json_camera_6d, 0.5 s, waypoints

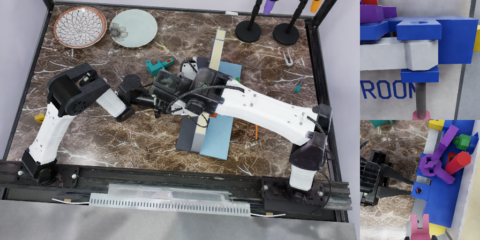R 25 -57 786, -3 -11 99, 100 -3 3, 15. L 11 -44 938, 98 21 -7, -22 90 -39, 12. Camera 926, 2 -39 -92
{"right": {"position": [0.025, -0.057, 0.786], "rotation": [-0.030, -0.993, -0.112, 0.999, -0.034, 0.030], "gripper": 0.015}, "left": {"position": [0.011, -0.044, 0.938], "rotation": [0.019, -0.392, -0.920, -0.216, 0.897, -0.386], "gripper": 0.012}}

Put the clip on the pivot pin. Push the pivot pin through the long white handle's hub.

{"right": {"position": [0.025, -0.057, 0.786], "rotation": [-0.029, -0.993, -0.112, 0.999, -0.033, 0.028], "gripper": 0.000}, "left": {"position": [0.012, -0.049, 0.926], "rotation": [0.017, -0.392, -0.920, -0.217, 0.897, -0.386], "gripper": 0.000}}
